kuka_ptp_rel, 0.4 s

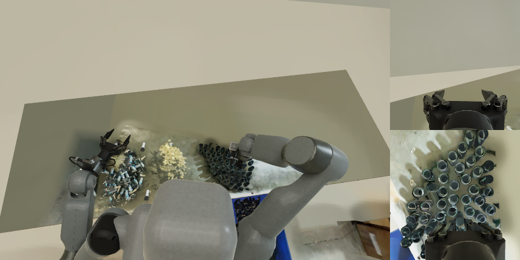R joints 76 67 -145 116 82 -20 -23, 371 -251 52, 0 0 -100, 98 -17 0, 21. L joints 99 -58 -74 -135 -43 36 19, 413 341 238, 93 -23 -27, -24 -97 2, 89. Camera 31 -38 1190, 42 3 -91, 10 -99 2

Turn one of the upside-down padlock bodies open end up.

R: PTP_REL {A1 8.23, A2 0.48, A3 -0.59, A4 1.30, A5 -0.13, A6 -0.76, A7 -6.54}
R: GRIP(0.0)
L: PTP_REL {A1 3.31, A2 2.82, A3 -0.21, A4 -0.02, A5 -3.47, A6 -2.73, A7 -3.32}
